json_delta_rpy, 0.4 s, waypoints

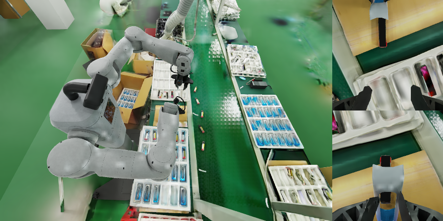R 379 241 84, 24 59 -78, 93 -37 0, 22. L 405 330 197, -1 0 -100, -93 38 1, 39. Camera 307 -283 917, -1 52 -86, 100 0 -1

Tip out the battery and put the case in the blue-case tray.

{"right": {"position": {"x": -10.3, "y": -28.3, "z": 46.2}, "rotation": {"roll": -6.4, "pitch": 2.7, "yaw": -0.2}, "grip": 0.13}, "left": {"position": {"x": 0.0, "y": -0.1, "z": 0.0}, "grip": 0.49}}
